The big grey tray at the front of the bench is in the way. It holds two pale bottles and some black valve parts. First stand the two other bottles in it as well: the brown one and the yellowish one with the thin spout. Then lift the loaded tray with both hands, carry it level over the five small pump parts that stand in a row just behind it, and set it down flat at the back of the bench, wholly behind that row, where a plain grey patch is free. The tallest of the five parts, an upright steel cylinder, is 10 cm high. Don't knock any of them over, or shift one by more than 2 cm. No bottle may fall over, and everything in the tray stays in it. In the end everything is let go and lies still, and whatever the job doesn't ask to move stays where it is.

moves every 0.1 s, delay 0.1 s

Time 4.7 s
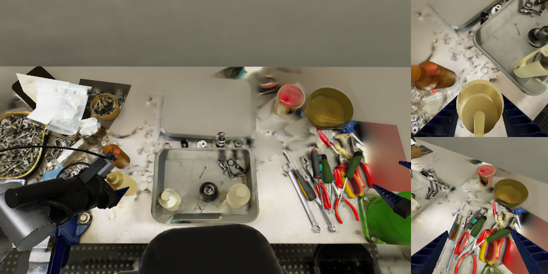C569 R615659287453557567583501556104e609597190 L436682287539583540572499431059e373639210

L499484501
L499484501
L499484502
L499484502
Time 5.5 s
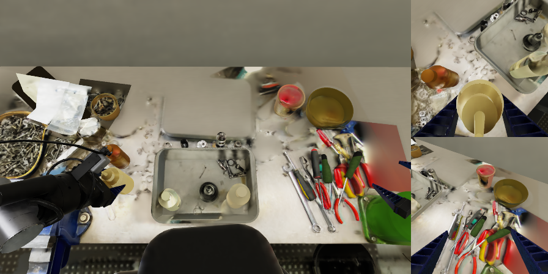C569 R615659287453557567583501556104e609597190 L436674287539583540572500431059e372635214

L501500502e500501501
L506500505500500498490e502504505
L513501509500501495490e504509510
L522501514500502493490e506514517
L530501517500503492490e509515525
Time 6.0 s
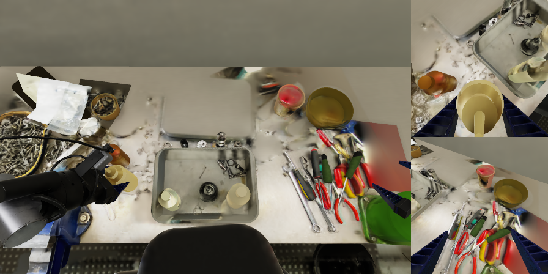C569 R615659287453557567583501556104e609597190 L441674290544581539571496430059e373638218

L538501519500503492490e512515531
L545502519499505492490e515515537
L551502517499508493490e519512542
L555503514499509495490e523508544
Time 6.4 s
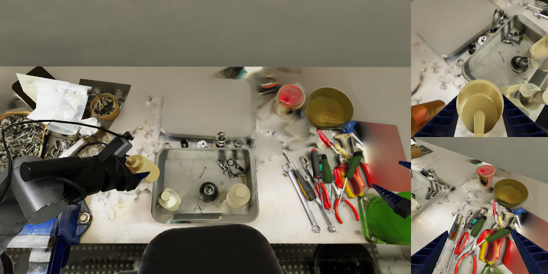C569 R615659287453557567583501556104e609597190 L458675298555576535565488425059e379643233

L558504511499510497490e526503546
L558506507500511500490e529498546
L556507504501511503490e531493545
L552509500502511505490e532488542
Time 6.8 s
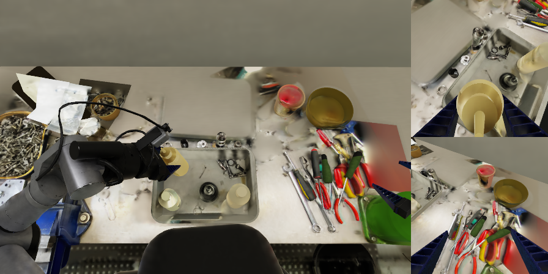C569 R615659287453557567583501556104e609597190 L481678302560576526553487416059e389643251

L545510499503511506490e531485536
L536512498503510507490e529483531
L529511499504508508490e527483526
L521510500504507507490e523484520
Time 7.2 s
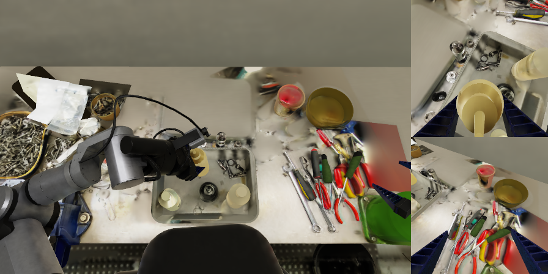C569 R615659287453557567583501556104e609597190 L497683302555581521542495409059e400638264

L515507501503505506490e517487514
L508504502502502504490e511492508
L504501501e504497503
hold
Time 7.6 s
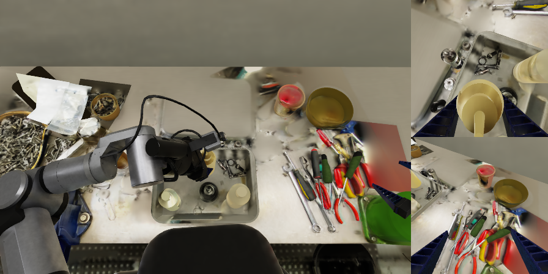C569 R615659287453557567583501556104e609597190 L501685302552583521538500407059e405634269

hold
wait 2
L500503500
L500507499
L500509498
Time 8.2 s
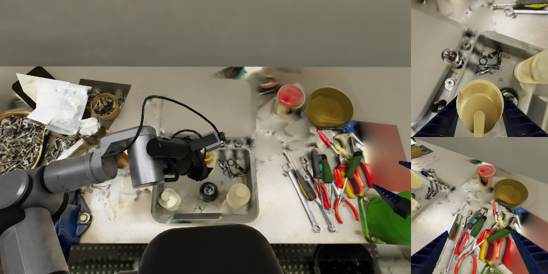C569 R615659287453557567583501556104e609597190 L501686303551583521538500407059e405635269

L500508498
L500507498
L501506498
L501506498
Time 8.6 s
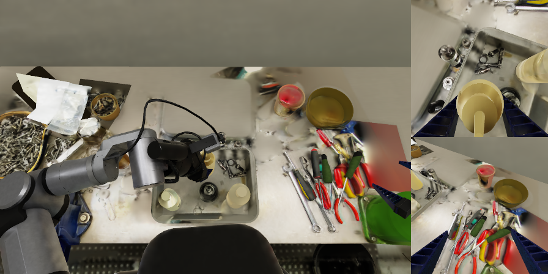C569 R615659287453557567583501556104e609597190 L501689302551583521538500408059e405636268

L501505498
L500505498
L500504498
L500504498
